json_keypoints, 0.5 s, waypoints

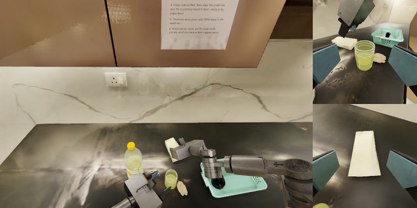R 582 -124 90, 62 27 -74, 40 -91 1, 82. L 388 -21 109, 60 -75 -25, -78 -62 -1, 81. Base. Camera 69 1 794, 79 0 -61, 0 -100 0
{"right": {"points": [508.4, -155.6, 178.9, 561.7, -76.9, 89.7, 602.9, -170.1, 90.3]}, "left": {"points": [315.1, 69.0, 139.2, 348.4, -52.8, 108.2, 427.0, 9.9, 109.0]}, "base": [0.0, 0.0, 0.000]}

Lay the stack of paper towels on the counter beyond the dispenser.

{"done": true}
